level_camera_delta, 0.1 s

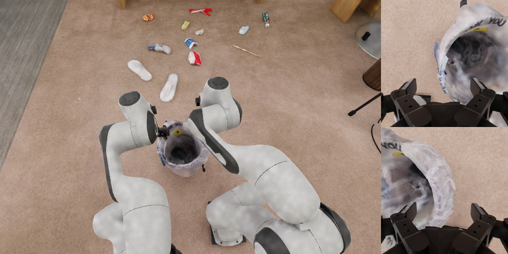R 63 834 433, -6 100 -1, 98 7 20, 85. L -170 835 382, 8 100 1, 98 -8 19, 85. Camera 1181, -1 88 47, 100 1 0

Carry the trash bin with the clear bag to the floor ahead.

R498495494500500500500 L497494494500499502501
